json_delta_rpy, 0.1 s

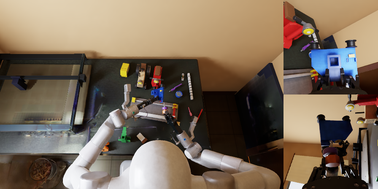R 385 -87 176, 76 58 30, 21 22 -95, 30. L 476 -25 191, 55 -81 -21, -29 -42 86, 24. Camera 36 52 1191, 42 0 -91, 0 -100 0

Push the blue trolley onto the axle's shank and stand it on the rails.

{"right": {"position": {"x": 0.2, "y": -0.8, "z": 0.1}, "rotation": {"roll": 0.1, "pitch": 0.0, "yaw": -0.2}, "grip": 0.00}, "left": {"position": {"x": 0.2, "y": -5.3, "z": 1.5}, "rotation": {"roll": -1.5, "pitch": 0.3, "yaw": 0.7}, "grip": 0.00}}
